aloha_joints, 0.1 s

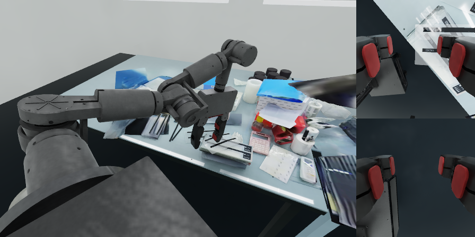R joints 92 -73 59 112 10 -96 -146, 367 -415 -124, 17 0 -99, 1 -100 0, 106. L joints -163 -94 104 -36 -12 114 -89, 608 429 144, -9 2 -100, 96 -27 -10, 106. Torso joints 573. Base. Head 50 39. Camera 116 47 764, 50 61 -62, 78 -63 0
[-2.839, -1.646, 1.812, -0.636, -0.217, 1.992, -1.555, 1.00, 1.604, -1.275, 1.022, 1.950, 0.179, -1.669, -2.549, 1.00, 0.573, 0.000, 0.000, 0.000, 0.880, 0.674]

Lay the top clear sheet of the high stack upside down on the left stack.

[-2.826, -1.636, 1.838, -0.651, -0.247, 1.991, -1.566, 1.00, 1.601, -1.275, 1.023, 1.931, 0.179, -1.647, -2.548, 1.00, 0.572, 0.000, 0.000, 0.001, 0.880, 0.674]
